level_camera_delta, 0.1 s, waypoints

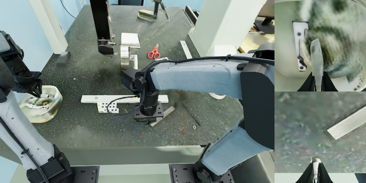R 47 495 265, 2 100 -4, 100 -2 9, 7. L -423 478 385, 1 100 -2, 6 2 100, 10. Camera 559, 2 76 65, 100 -2 0

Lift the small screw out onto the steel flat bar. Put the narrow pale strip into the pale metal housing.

R476532506504508502493 L488534505502496501490
